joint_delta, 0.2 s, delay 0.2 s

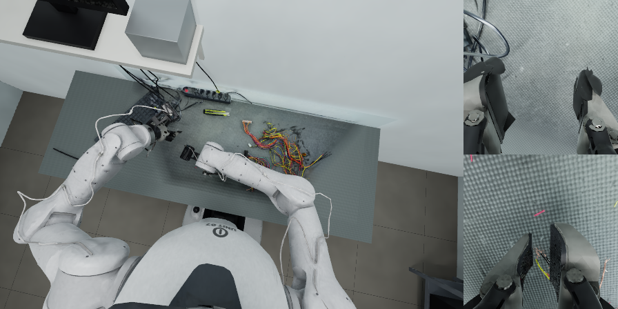R joints -26 -92 -1 -73 -33 1 73, 319 135 59, 3 19 -98, 98 -20 -1, 12. L joints 81 -30 -78 -118 39 -11 -58, 421 291 197, 52 -25 -82, -63 -76 -16, 50. Camera 253 0 900, 14 3 -99, 20 -98 0

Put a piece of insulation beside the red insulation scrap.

R550616516501525330472502 L936445034448407425571499
